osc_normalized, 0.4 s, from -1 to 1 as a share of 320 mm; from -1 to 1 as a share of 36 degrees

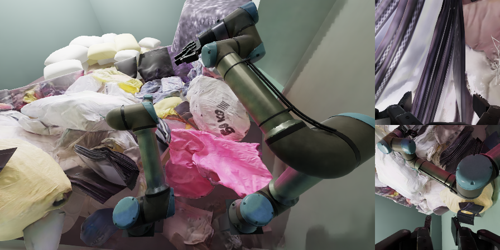R 507 38 722, -4 87 -48, -100 -5 0, 31. L 666 365 18, -38 16 -91, -70 60 40, 87. Camera -98 -1 1016, 63 1 -77, -2 -100 -3

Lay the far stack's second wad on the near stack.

[0.000, 0.000, 0.000, 0.000, 0.000, 0.000, 0.30, -0.035, 0.018, 0.007, 0.000, 0.000, 0.000, -1.00]
